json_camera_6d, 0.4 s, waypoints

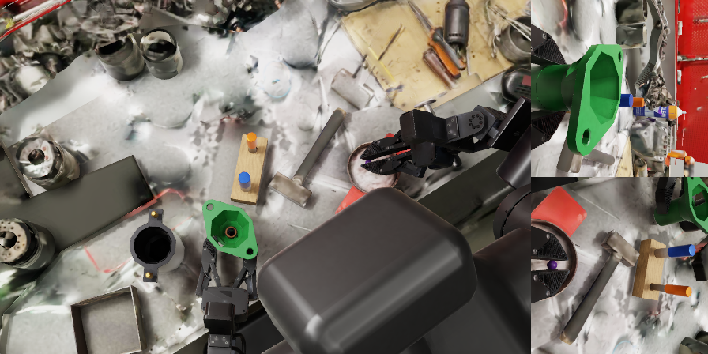R 194 -29 1150, -64 20 74, -4 -97 22, 11. L -62 105 1158, 6 -89 46, 100 6 -2, 50. Camera 1203, 0 -22 -98
{"right": {"position": [0.194, -0.029, 1.150], "rotation": [-0.768, -0.109, -0.631, -0.043, -0.975, 0.220], "gripper": 0.011}, "left": {"position": [-0.062, 0.105, 1.158], "rotation": [0.012, -0.460, -0.888, 0.998, 0.060, -0.017], "gripper": 0.050}}

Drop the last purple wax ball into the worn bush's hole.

{"right": {"position": [0.066, 0.018, 1.065], "rotation": [-0.764, -0.001, -0.645, -0.176, -0.962, 0.210], "gripper": 0.000}, "left": {"position": [-0.062, 0.105, 1.158], "rotation": [0.012, -0.460, -0.888, 0.998, 0.059, -0.018], "gripper": 0.007}}
